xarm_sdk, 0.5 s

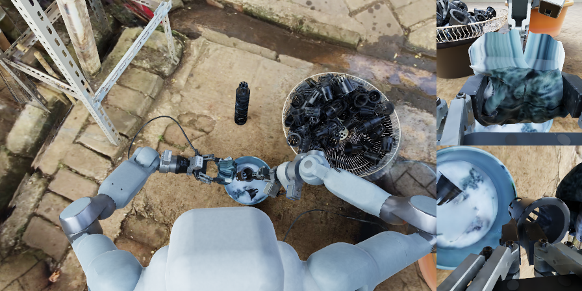R 395 -114 190, 19 63 -75, 16 74 66, 7. L 405 -27 236, -13 -98 -18, -99 13 -1, 64. Camera -4 2 1545, 36 0 -93, -4 -100 -2
right.set_servo_cartesian([394.7, -113.5, 190.0, 138.8, 2.0, 165.9])
right.set_gripper_position(57)
left.set_servo_cartesian([405.1, -26.8, 236.0, -177.3, -79.6, -100.1])
left.set_gripper_position(540)

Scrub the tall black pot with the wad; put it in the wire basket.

right.set_servo_cartesian([391.3, -128.8, 214.8, 129.3, 4.3, 170.8])
right.set_gripper_position(2)
left.set_servo_cartesian([401.6, -43.1, 227.1, -178.2, -79.7, -99.4])
left.set_gripper_position(481)
